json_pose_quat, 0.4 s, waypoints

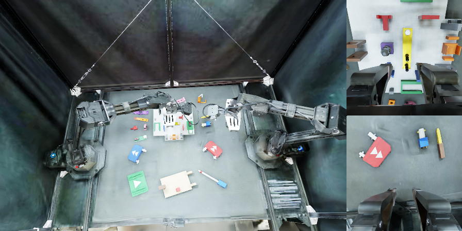R 97 -264 152, -1 0 -100, 99 -13 -1, 26. L 177 23 55, -1 -5 -100, -100 0 1, 37. Camera -269 8 1036, 44 -1 -90, -5 -100 -2
{"right": {"position": [0.097, -0.264, 0.152], "rotation": [0.003, -0.750, -0.661, 0.000], "gripper": 0.026}, "left": {"position": [0.177, 0.023, 0.055], "rotation": [0.019, 0.707, -0.707, 0.013], "gripper": 0.037}}

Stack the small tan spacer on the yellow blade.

{"right": {"rotation": [0.004, -0.750, -0.662, 0.000]}, "left": {"position": [0.295, 0.026, 0.065], "rotation": [0.005, 0.864, -0.503, 0.002], "gripper": 0.040}}
